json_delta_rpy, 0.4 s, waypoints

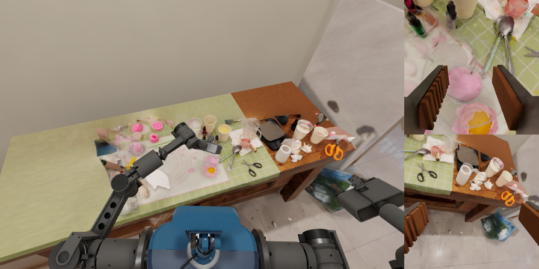R 216 -492 415, 79 -2 -61, 29 -87 39, 68. L 532 -52 165, 51 -33 -79, -41 -91 12, 33. Camera -115 21 1067, 63 -2 -78, 1 -100 3

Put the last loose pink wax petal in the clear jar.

{"right": {"position": {"x": -0.1, "y": 0.0, "z": -0.3}, "rotation": {"roll": 0.1, "pitch": 0.0, "yaw": 0.1}}, "left": {"position": {"x": -14.5, "y": 42.4, "z": 7.4}, "rotation": {"roll": -7.3, "pitch": 24.5, "yaw": 37.6}, "grip": 0.67}}
